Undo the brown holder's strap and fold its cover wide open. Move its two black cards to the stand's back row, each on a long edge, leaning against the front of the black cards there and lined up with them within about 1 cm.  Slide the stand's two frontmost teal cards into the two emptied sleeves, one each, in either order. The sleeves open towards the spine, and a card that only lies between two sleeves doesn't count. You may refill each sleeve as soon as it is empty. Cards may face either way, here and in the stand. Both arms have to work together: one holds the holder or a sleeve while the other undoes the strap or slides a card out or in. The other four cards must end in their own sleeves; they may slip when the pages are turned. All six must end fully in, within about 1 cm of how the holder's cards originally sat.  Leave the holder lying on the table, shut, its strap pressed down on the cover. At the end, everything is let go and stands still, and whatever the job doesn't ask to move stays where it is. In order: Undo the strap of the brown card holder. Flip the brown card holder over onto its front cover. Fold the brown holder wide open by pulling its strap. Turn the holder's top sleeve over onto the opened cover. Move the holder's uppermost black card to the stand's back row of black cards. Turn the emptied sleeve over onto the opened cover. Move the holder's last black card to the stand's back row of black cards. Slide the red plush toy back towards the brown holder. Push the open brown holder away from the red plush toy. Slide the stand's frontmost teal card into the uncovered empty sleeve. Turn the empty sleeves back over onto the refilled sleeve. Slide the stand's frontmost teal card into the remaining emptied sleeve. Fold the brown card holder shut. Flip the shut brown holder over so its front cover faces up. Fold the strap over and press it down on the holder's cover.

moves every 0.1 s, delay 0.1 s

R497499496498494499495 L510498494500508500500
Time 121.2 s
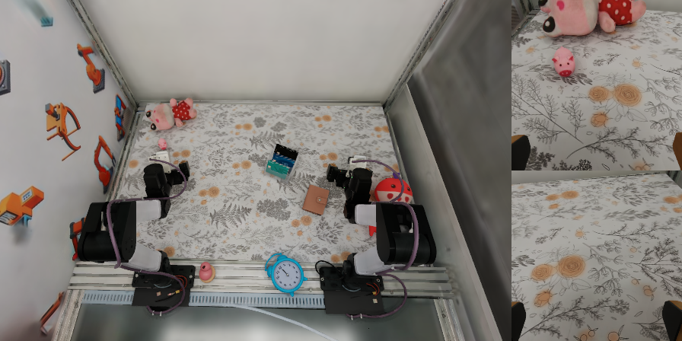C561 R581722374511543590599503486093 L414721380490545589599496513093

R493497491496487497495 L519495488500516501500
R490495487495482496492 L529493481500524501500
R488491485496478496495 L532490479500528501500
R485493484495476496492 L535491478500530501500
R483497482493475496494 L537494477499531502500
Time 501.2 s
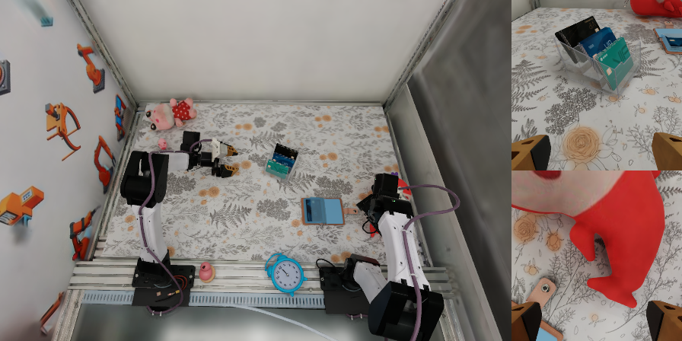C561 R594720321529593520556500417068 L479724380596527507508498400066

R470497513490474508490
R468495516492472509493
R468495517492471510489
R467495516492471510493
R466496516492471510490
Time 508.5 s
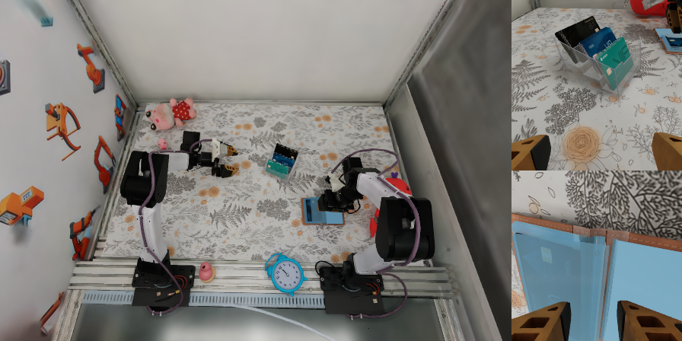C561 R557736336463593498593537504031 L479724380596527507508497400066

hold
hold
hold
R497501499
R494501499
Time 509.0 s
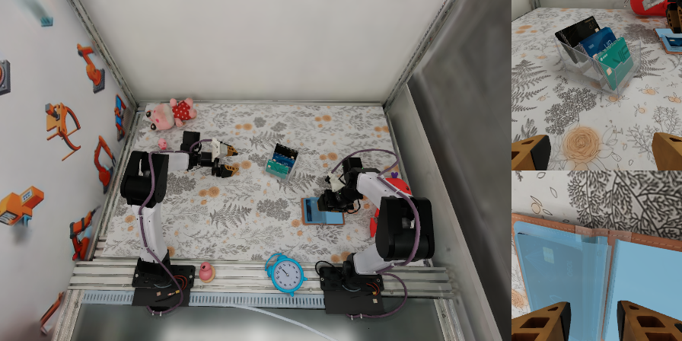C561 R557736336462593498593538503031 L479724380596527507508497400066

R492501499
R490501499
R488501499
R487500499
R486499499
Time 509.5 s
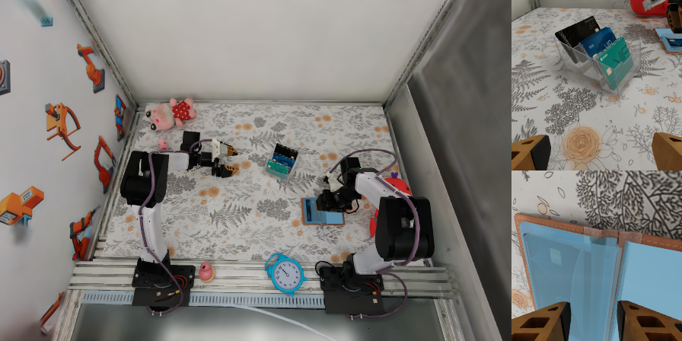C561 R555736336462593497592538503031 L479724380596527507508497400066

R485499499
R480499498
R476499498
R472499499
R472499500
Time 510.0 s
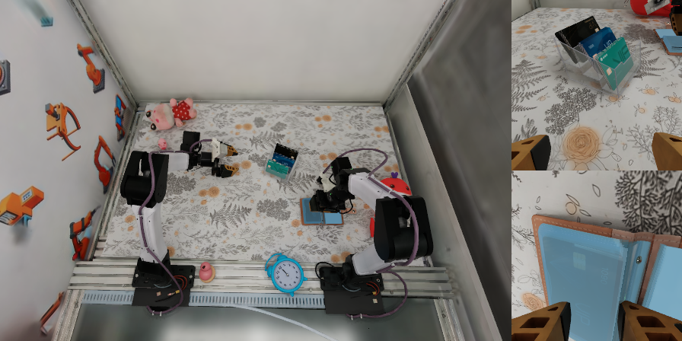C561 R548736335462593495592538504031 L479724380596527507508497400066

R479498501502502500500
R482499502502503500500
R484499502502503500500
R484499502
R486499502
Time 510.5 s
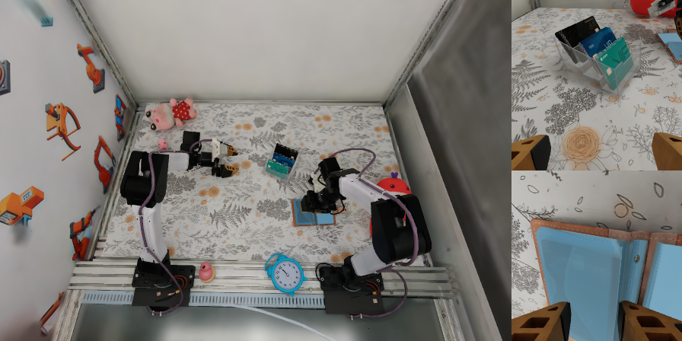C561 R541736335462592495592538503031 L479724380596527507508497400066

R488499502
R488499502
R487499502
R487499503
R490499504
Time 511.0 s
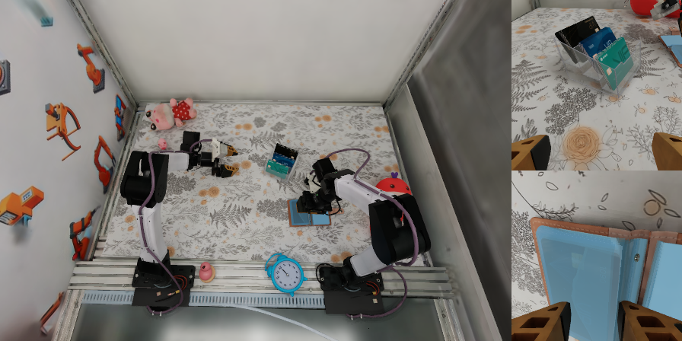C561 R538736334462592495592538503031 L479724380596527507508497400066

R493499504
R495499505
R496499505
R496499505
R496499505
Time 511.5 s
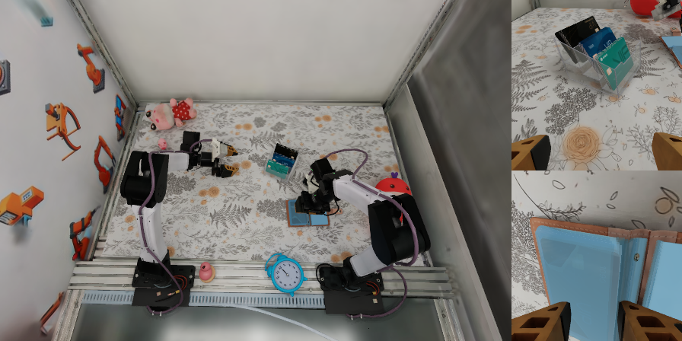C561 R537736334462592495592538502031 L479724380596527507508497400066

R496499505
R496499505
R496499505
R498500504
R500500504
R501500504
R501500503
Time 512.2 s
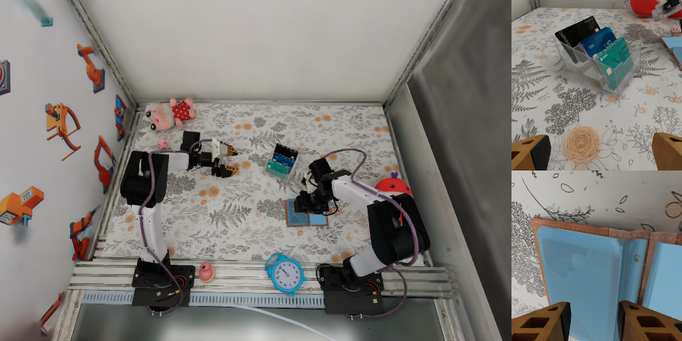C561 R536736334462592496592538502031 L479724380596527507508497400066

R501500503
R501500503
R501500503
R501500503
R501500503
R501500502
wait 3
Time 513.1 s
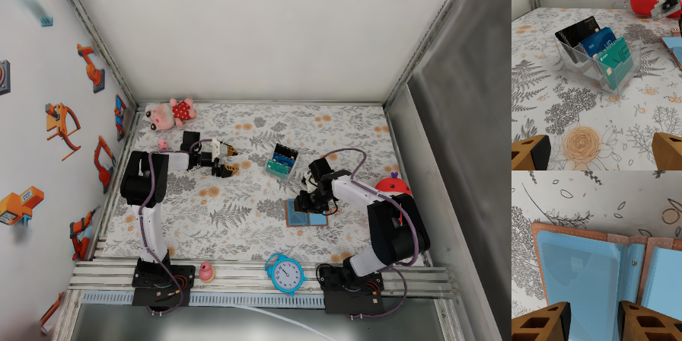C561 R536736335462593497593538502031 L479724380596527507508497400066

hold
R499490506504500501500
R499481512507501503500
R502478514506496499500
R505476513505490496500
R508476510502485493500
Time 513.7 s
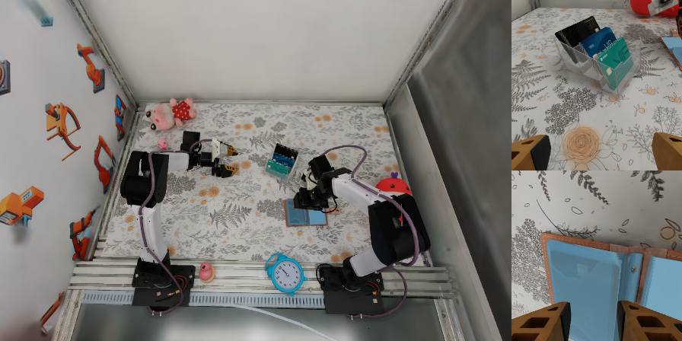C561 R535731340463593502593537507031 L479724380596527507508497400066

R513483502498482490500
R516491495494481487500
R518493491493480486500
R509493498497479485495
R498493505502478485495
